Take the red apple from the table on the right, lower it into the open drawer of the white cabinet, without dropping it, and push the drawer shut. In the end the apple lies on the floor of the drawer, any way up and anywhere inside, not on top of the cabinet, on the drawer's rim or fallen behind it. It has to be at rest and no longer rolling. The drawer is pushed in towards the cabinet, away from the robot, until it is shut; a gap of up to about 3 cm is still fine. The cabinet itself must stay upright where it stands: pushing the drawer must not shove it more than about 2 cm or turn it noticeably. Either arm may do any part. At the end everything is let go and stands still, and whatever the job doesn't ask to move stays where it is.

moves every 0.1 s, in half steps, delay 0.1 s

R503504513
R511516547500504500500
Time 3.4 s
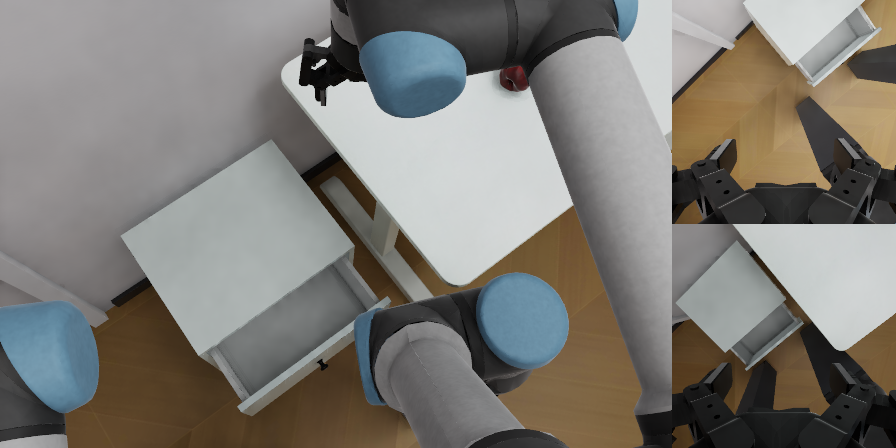C570 R508670354499600498600501492085 L409671281502600498600497492085

R527536597500510500500
R552564655500516500500
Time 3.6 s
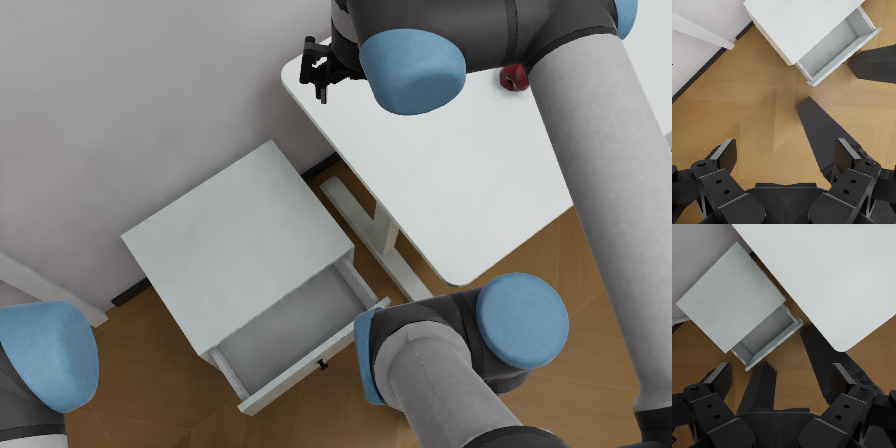C570 R509670356499600499600501492085 L409671281502600498600497492085

R584596710500520500500
R577584678500518500500
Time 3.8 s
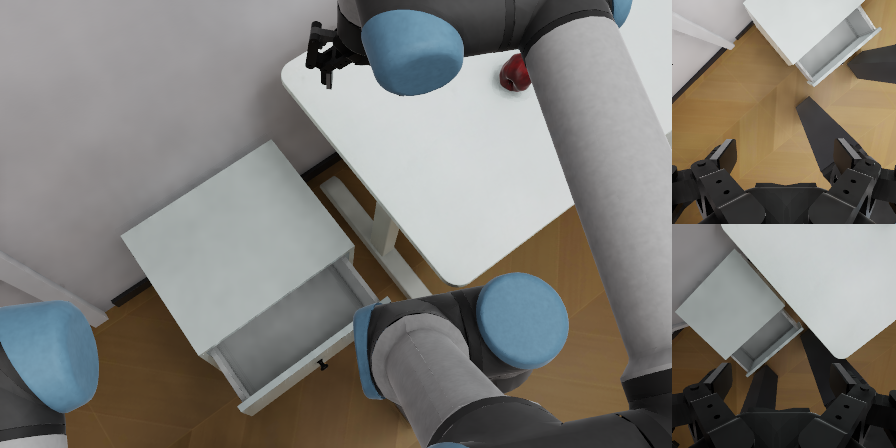C570 R511673364499600499599501489085 L409671281502600498600497492085

R611612703501520498500
R649642719501524498500
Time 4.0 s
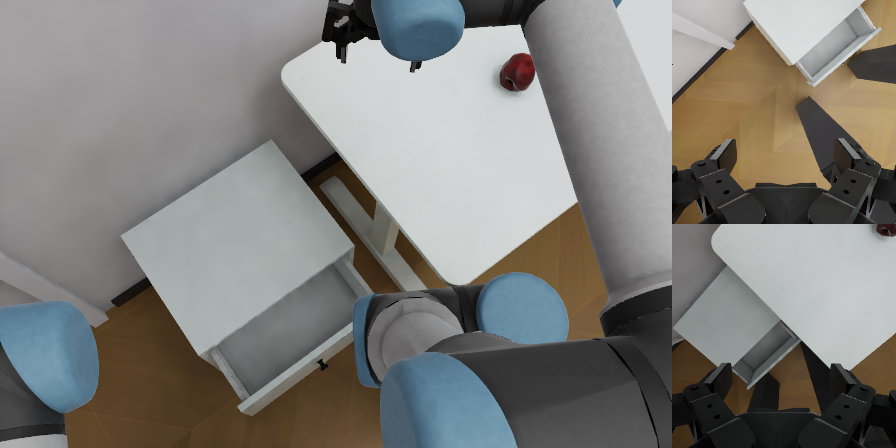C570 R516679377499600499599501484085 L409671281502600498600497492085

R629620677501520498500
R670652687501524498500
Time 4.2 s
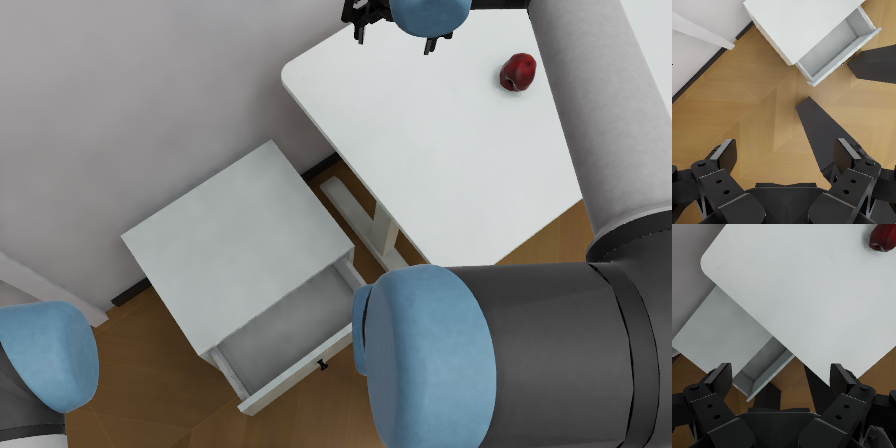C570 R523686389499600499598501480085 L409671281502600498600497492085

R633618634500518500500
R674650641500522500500
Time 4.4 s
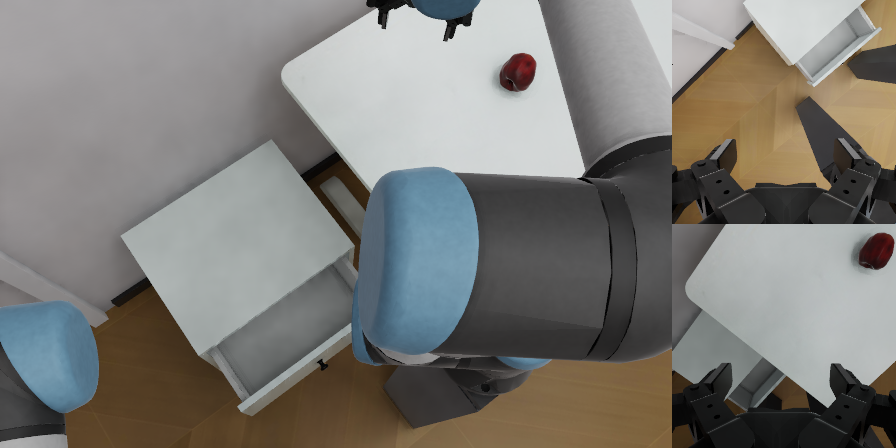C570 R532694400499600500597501476085 L409671281502600498600497492085

R636618602500516500500
R676652607500520500500
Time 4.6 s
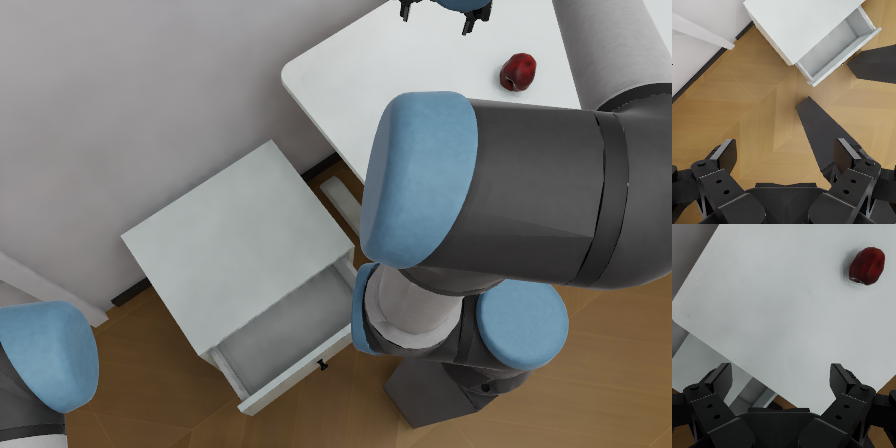C570 R541702409499600500596501472085 L409671281502600498600497492085

R707678601498522499500
R673650576498518499500
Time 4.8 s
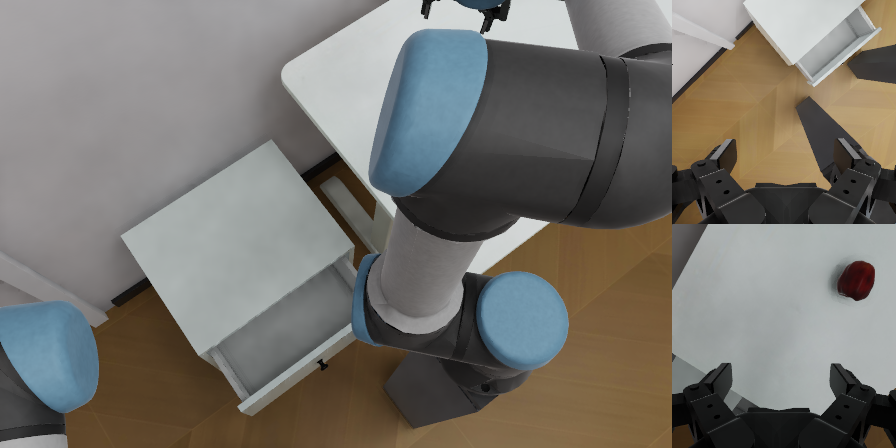C570 R551710415499600500595501468085 L409671281502600498600497492085

R689664563498520499500
R682662545498520499500
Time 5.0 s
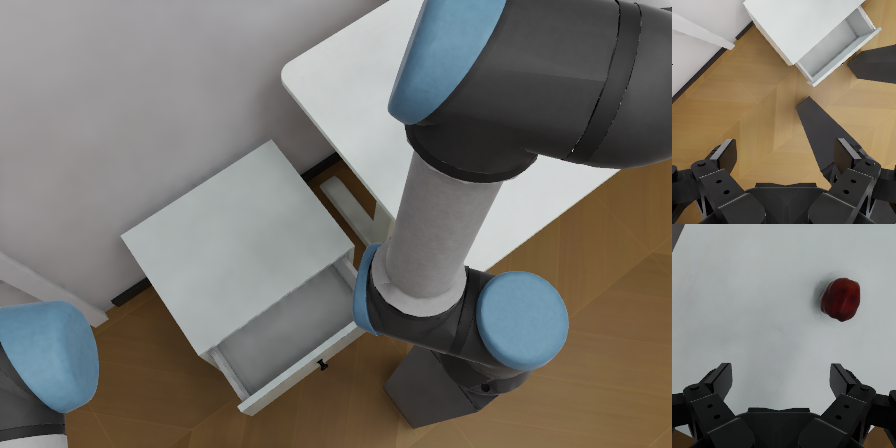C570 R562720421499600500593501464085 L409671281502600498600497492085

R673656532500518500500
R640628518500516500500
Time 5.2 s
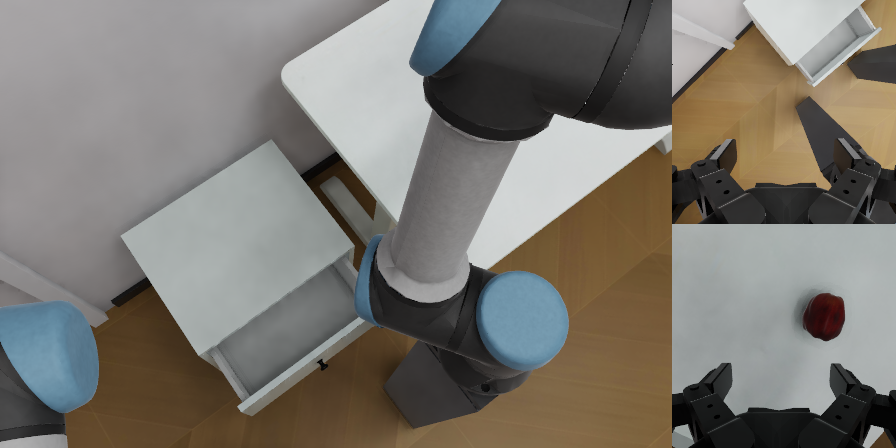C570 R576732425500600500591500459085 L409671281502600498600497492085

R596590508500510500500
R558556501500506500500
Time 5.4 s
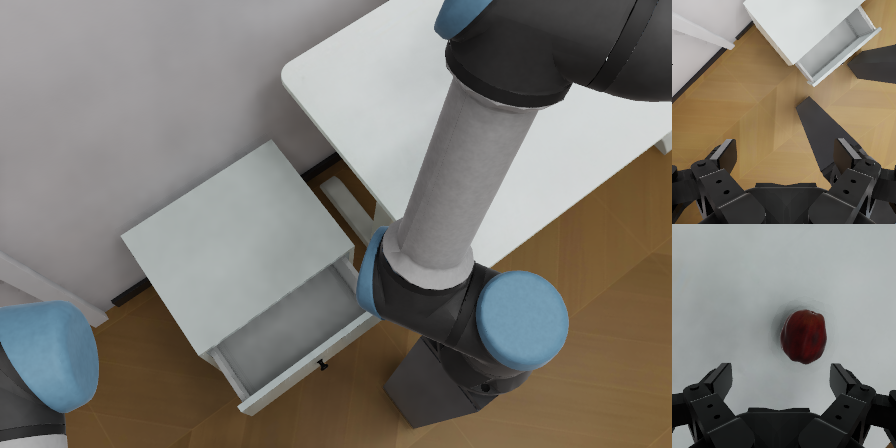C570 R582738426500600500590500457085 L409671281502600498600497492085

R530530498
R514516499
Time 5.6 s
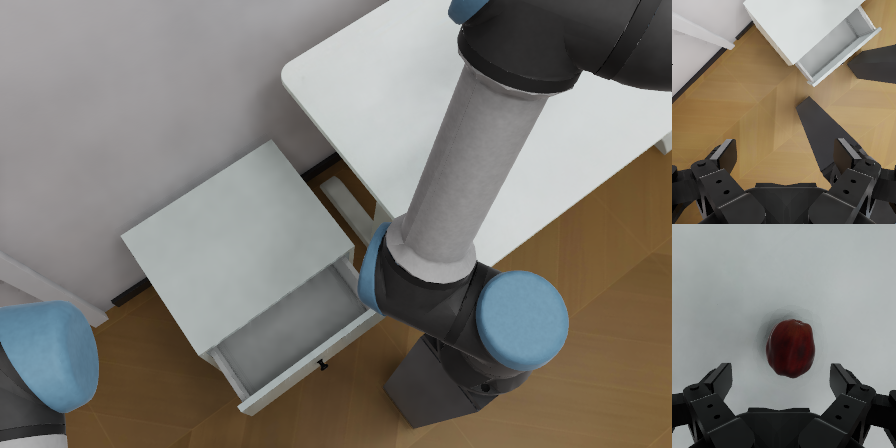C570 R587741426500600500590500456085 L409671281502600498600497492085

R507510498
R503506497
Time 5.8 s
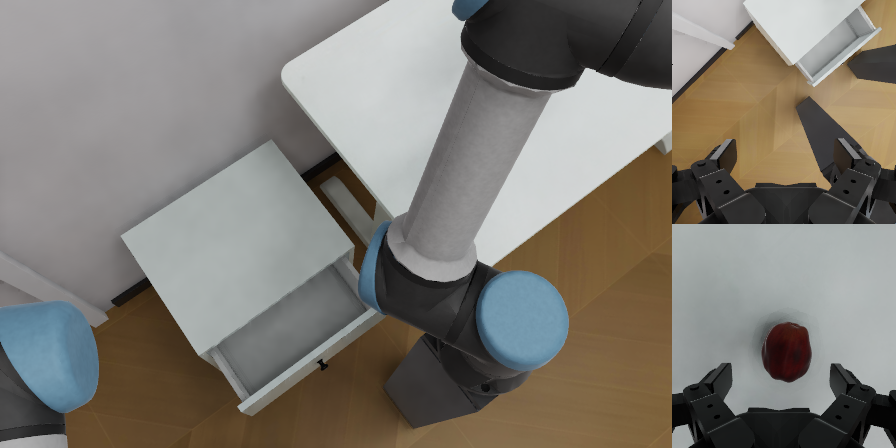C570 R588742426500600500589500455085 L409671281502600498600497492085

R501504498
hold
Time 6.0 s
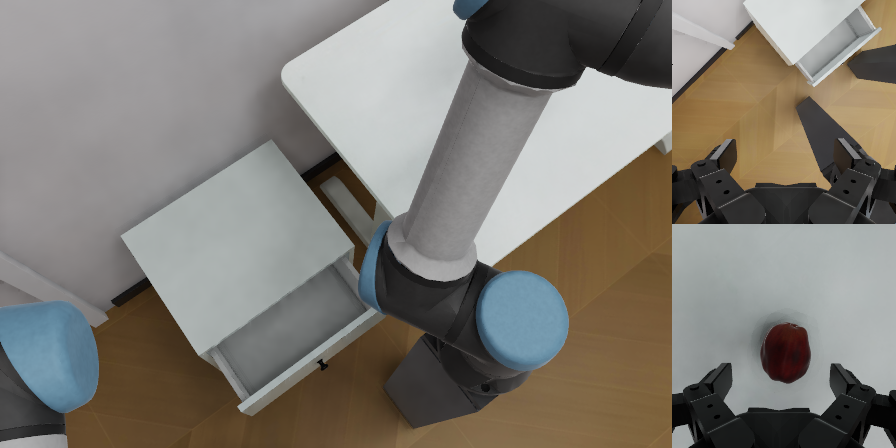C570 R588743426500600500589500455085 L409671281502600498600497492085

hold
hold
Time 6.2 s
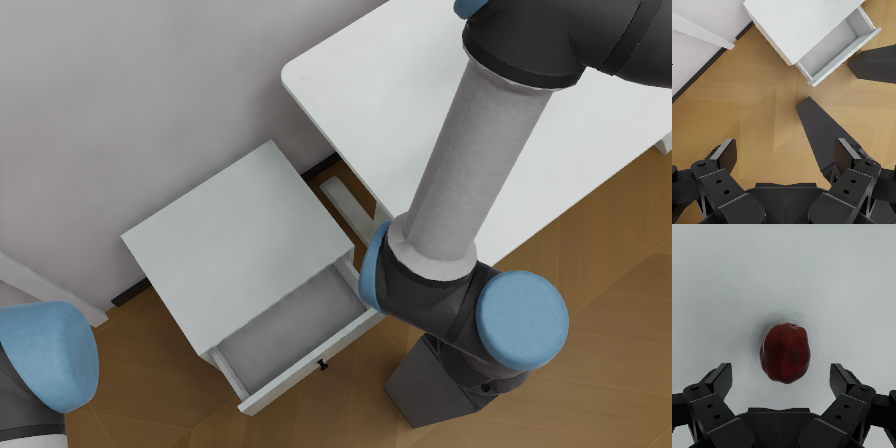C570 R588743426500600500589500455085 L409671281502600498600497492085

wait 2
R501540498
R501612493
R500648490
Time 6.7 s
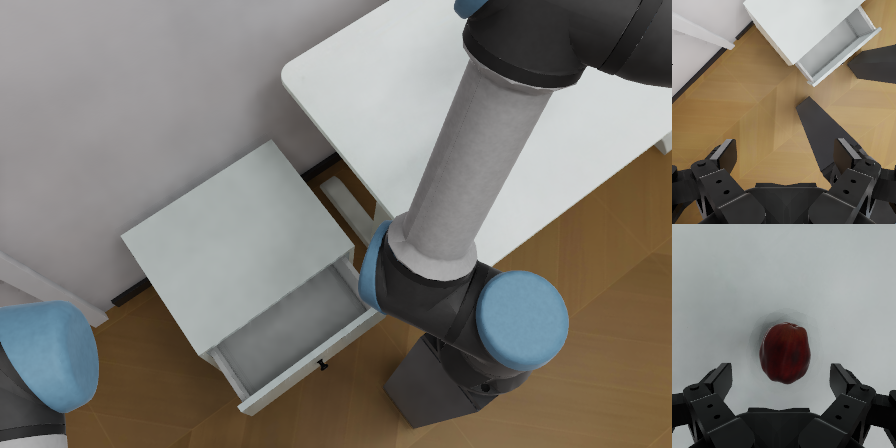C570 R588745426500600500589500455085 L409671281502600498600497492085

R500630490
R499594492
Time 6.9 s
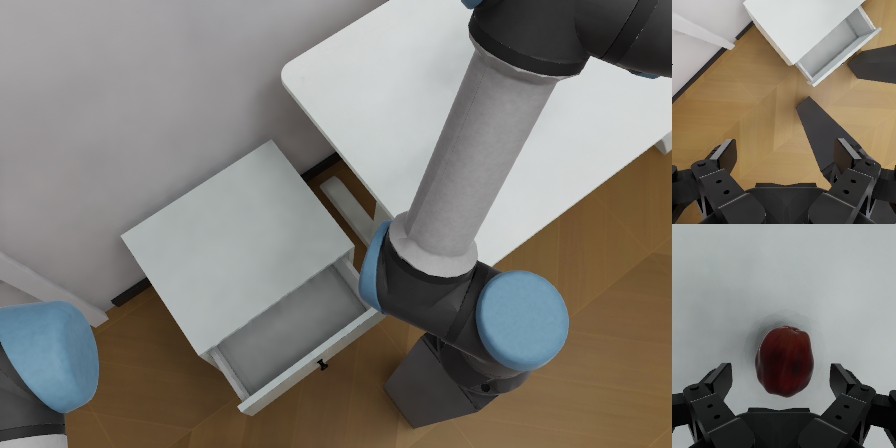C570 R588753426500600500589500455085 L409671281502600498600497492085

R499554494
R499526494
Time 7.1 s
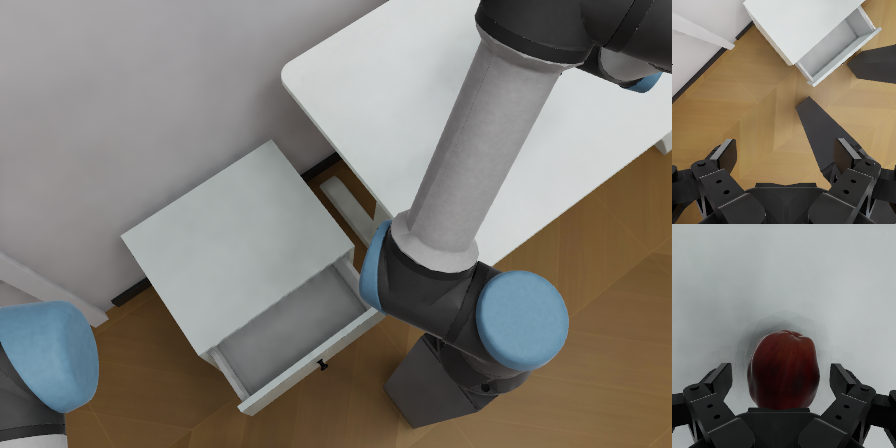C570 R588759425500600500589500455085 L409671281502600498600497492085

R500512497
R500506497
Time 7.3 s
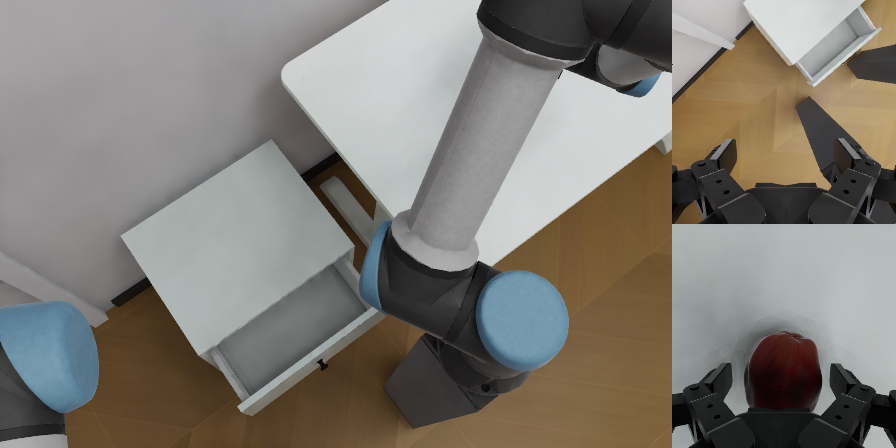C570 R588761425500600500589500455085 L409671281502600498600497492085

hold
hold
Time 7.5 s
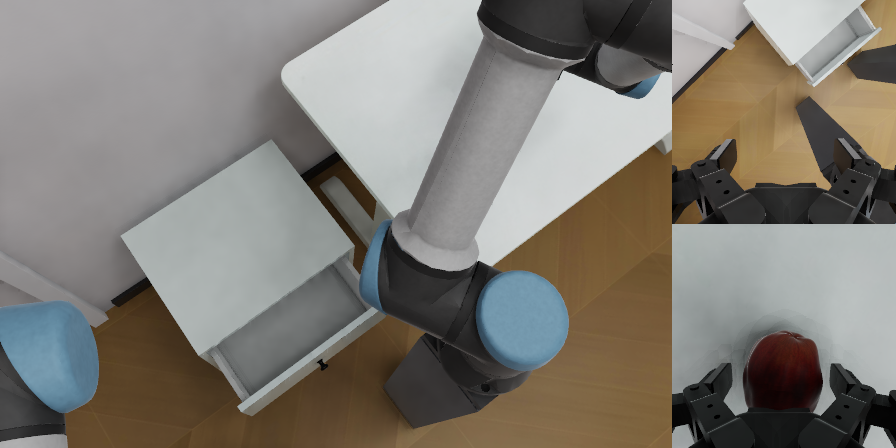C570 R588762425500600500589500455085 L409671281502600498600497492085

hold
hold
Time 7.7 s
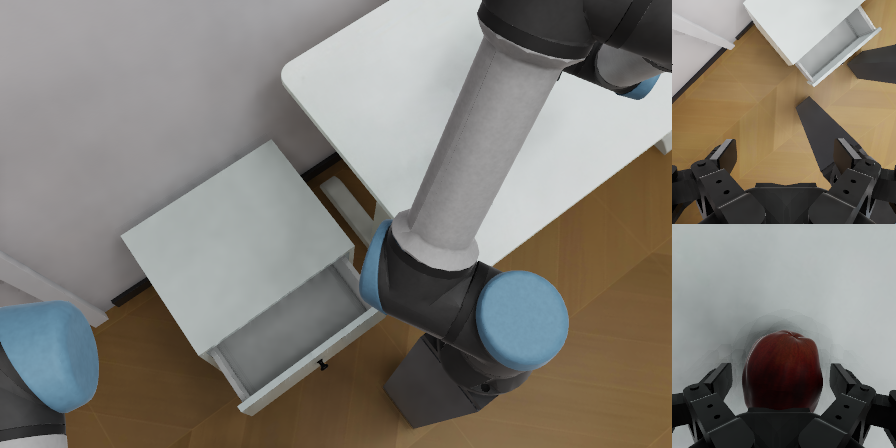C570 R588762425500600500589500455085 L409671281502600498600497492085

hold
R502498501500500500460
R502498501500500500460
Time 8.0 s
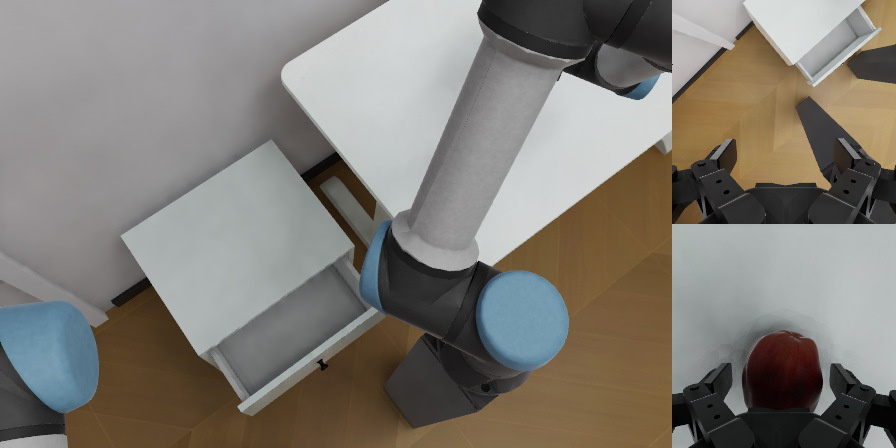C570 R588762425500600500589500455085 L409671281502600498600497492085

R502498501500500500460
R500498503
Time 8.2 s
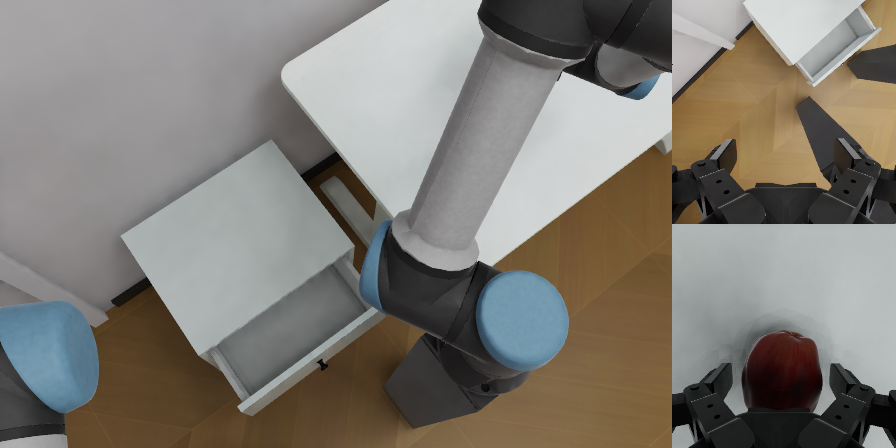C570 R588762424500600500589500455078 L409671281502600498600497492085

R500496503500500500460
R500498503500500500460
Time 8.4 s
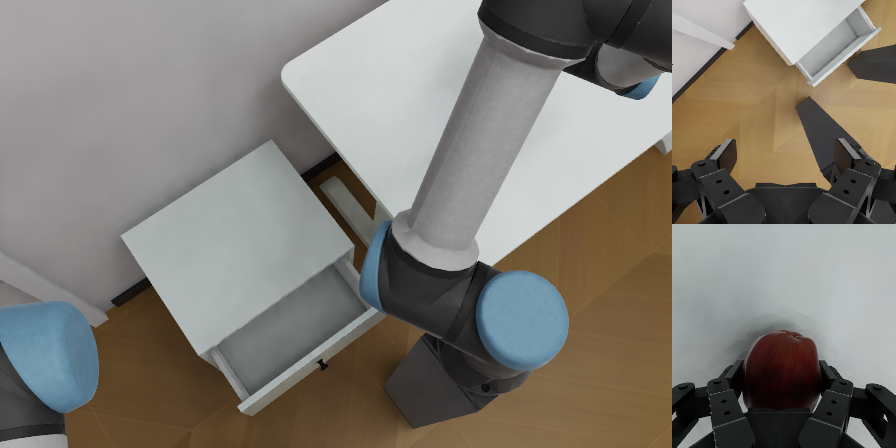C570 R588762424499600500589500455061 L409671281502600498600497492085

R499498502500500500460
R500498500500500500460
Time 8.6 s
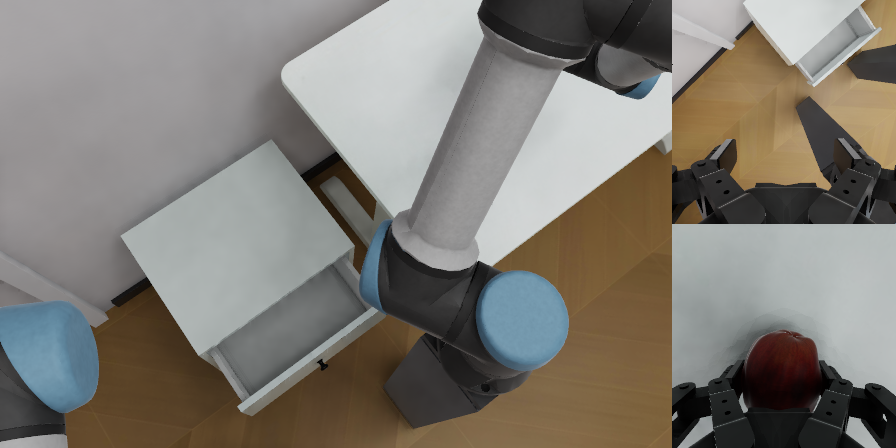C570 R588762425499600500589500455060 L409671281502600498600497492085

R500480500
R498464499
R482434491
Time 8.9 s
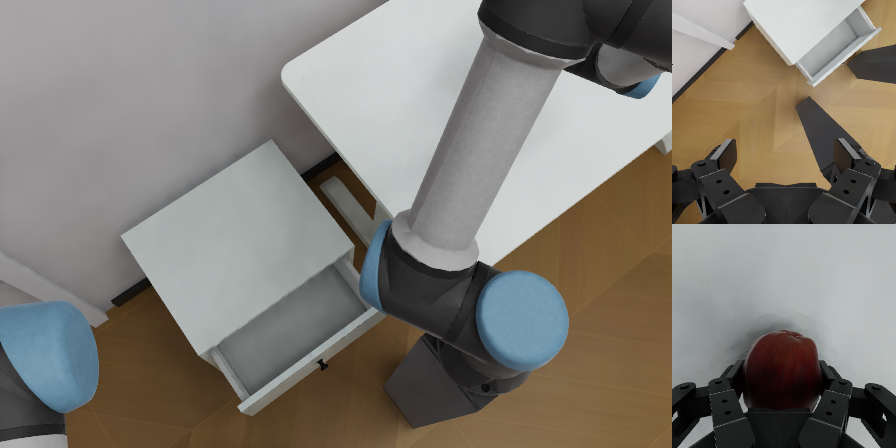C570 R588761425499600500589500455060 L409671281502600498600497492085

R467408481
R438394465501492498490
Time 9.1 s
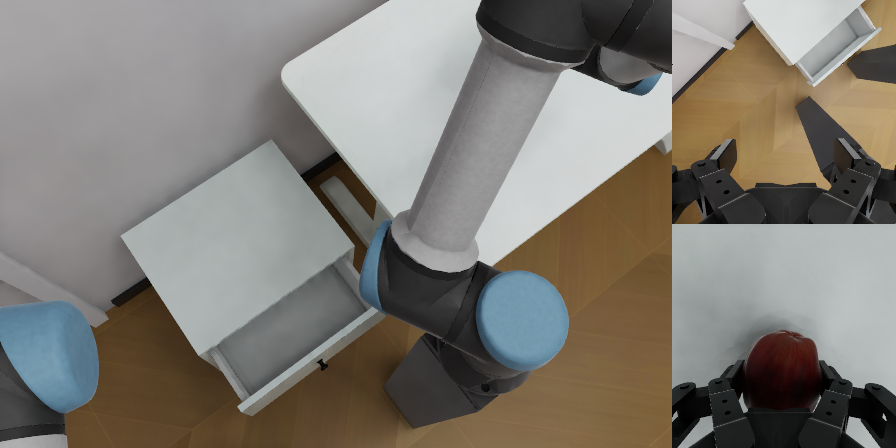C570 R588758424499600500589500455060 L409671281502600498600497492085

R414388451500484500490
R395388438500474500490
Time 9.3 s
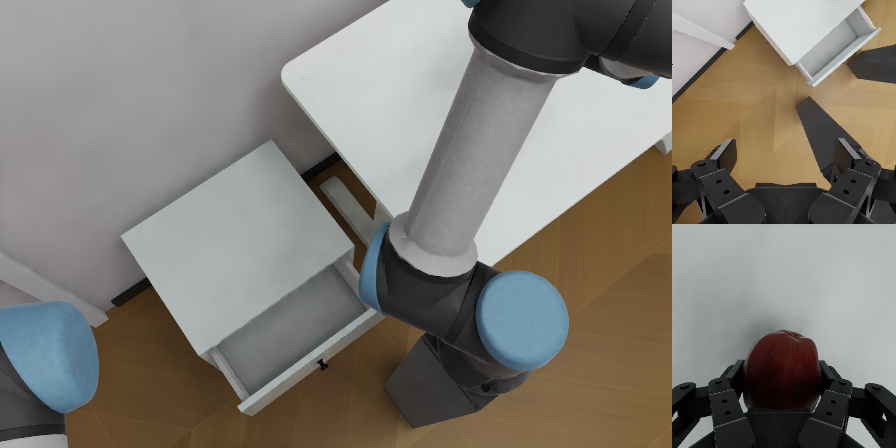C570 R585752423499600500590500456060 L409671281502600498600497492085

R383392431500464500490
R376396428500456500490
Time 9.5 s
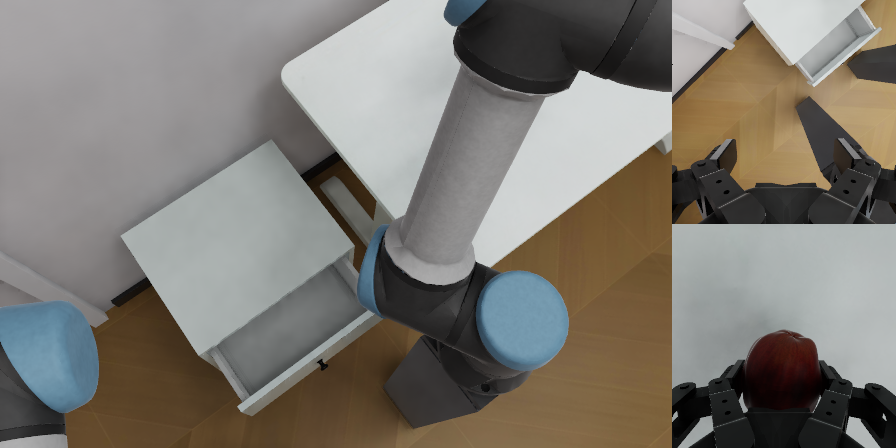C570 R579745420500600500592500460060 L409671281502600498600497492085

R371398424500450500490
R371402424500446500490
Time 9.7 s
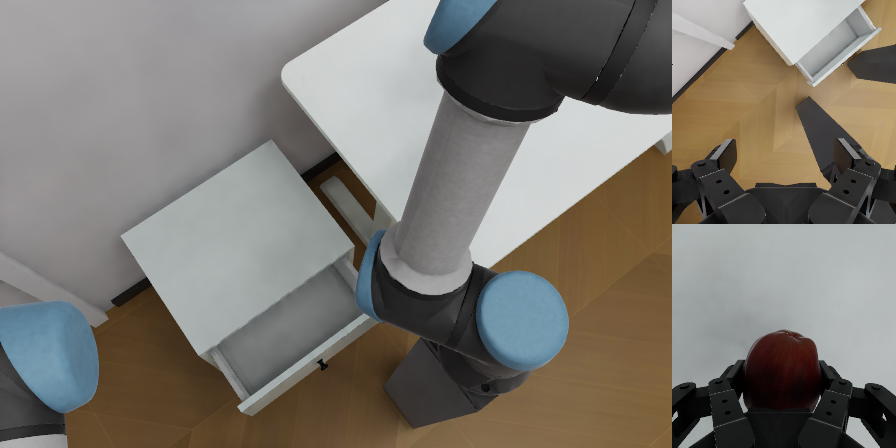C570 R571739416500600500595500468060 L409671281502600498600497492085

R374404424500442500490
R374404424500440500490
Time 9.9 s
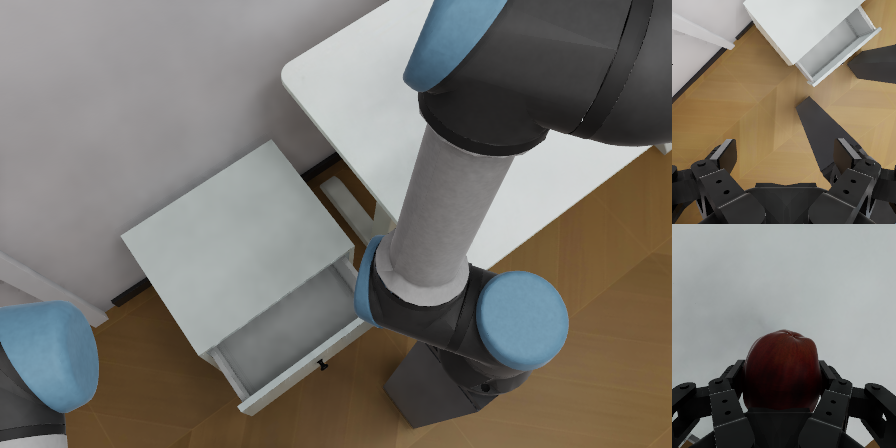C570 R564732411500600500598500479060 L409671281502600498600497492085

R376406425500440500490
R374404424500440500490
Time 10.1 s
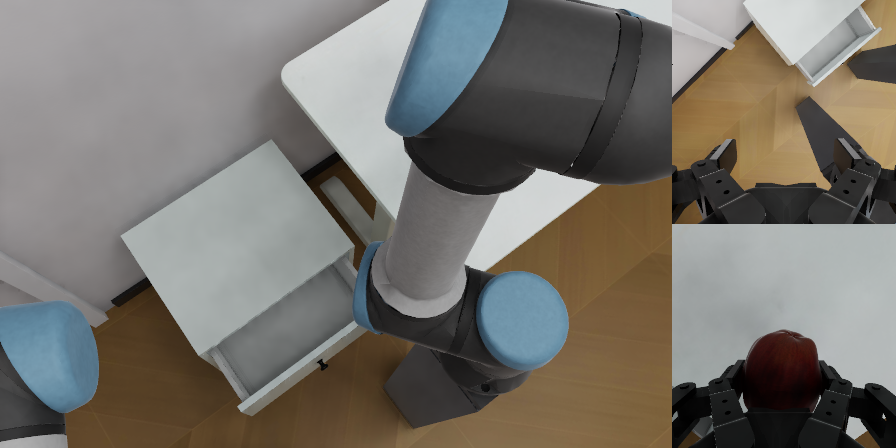C570 R556726407500600500600500491060 L409671281502600498600497492085

R372404422500442500490
R372402422500444500490
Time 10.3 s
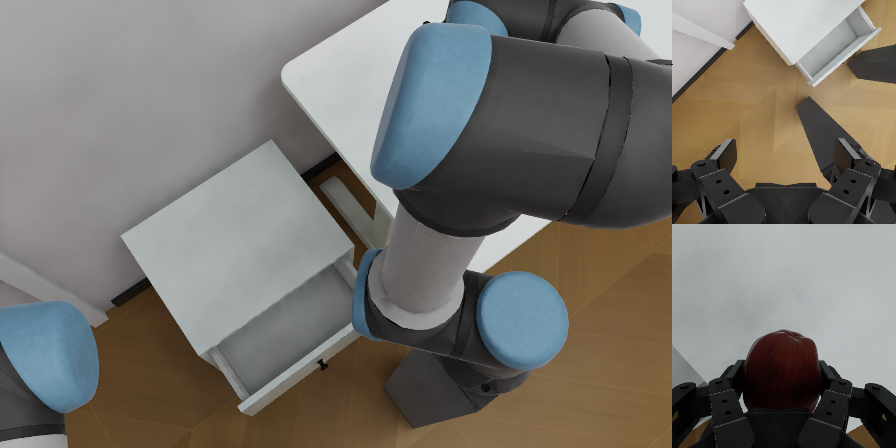C570 R549721403500600500600500504059 L409671281502600498600497492085

R371402421500448500490
R380408426500456500490
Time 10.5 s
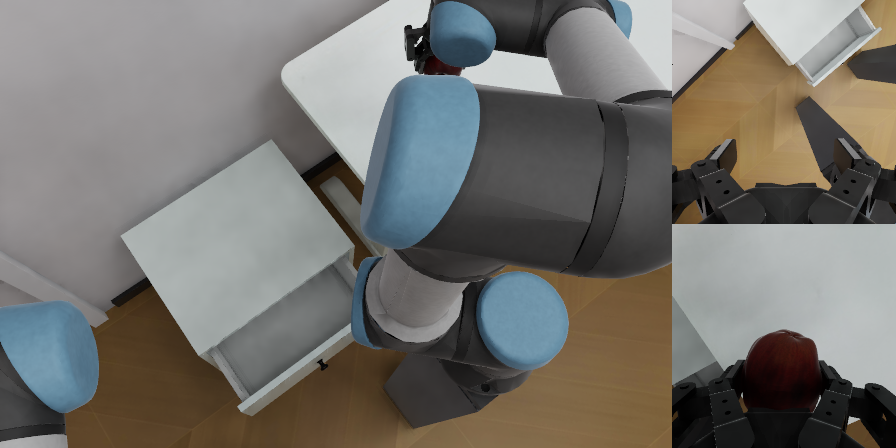C570 R541715398500600500599500515059 L409671281502600498600497492085

R388414432500462500490
R419438450500474500490
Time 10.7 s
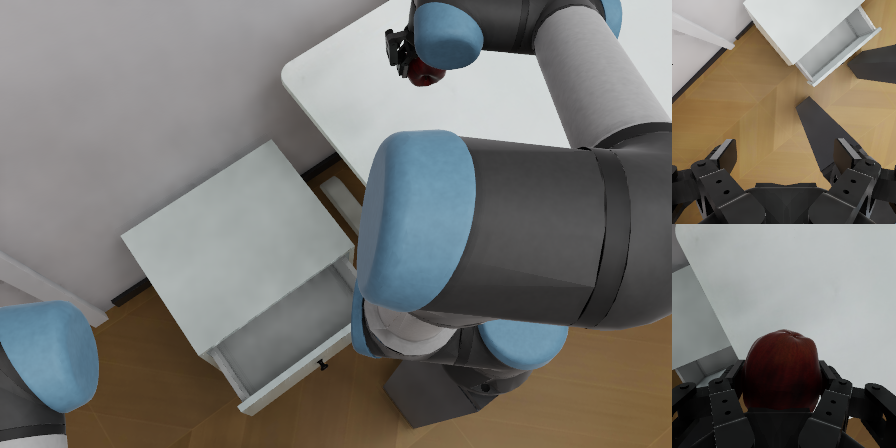C570 R534709394500600500597500525059 L409671281502600498600497492085

R447458467500484500490
R471478482500492500490
